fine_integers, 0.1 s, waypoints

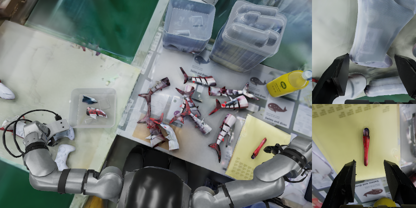R 193 -419 115, 0 1 -100, 48 87 0, 41. L 87 469 26, -12 13 -99, -77 -64 1, 65. Camera 149 39 858, 20 2 -98, 19 -98 2
19313,-41890,11513,-7842,-30373,-84,4064,8678,46915,2585,-27739,13092,2444,6528

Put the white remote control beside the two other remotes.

19302,-41936,11530,-7822,-30398,-207,6665,8871,45934,7585,-27610,13139,2576,7038
